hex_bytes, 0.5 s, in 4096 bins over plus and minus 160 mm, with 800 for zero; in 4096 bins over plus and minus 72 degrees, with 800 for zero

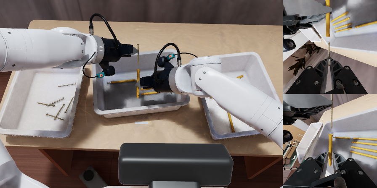R -9 706 458, -70 64 32, 71 58 39, 7. L -18 640 549, 71 54 45, -70 58 41, 3. Camera 835, 0 86 51, 100 0 0

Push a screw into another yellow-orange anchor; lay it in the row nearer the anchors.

7F88008038017FF805FFF81C7FA7F380681D807FFF
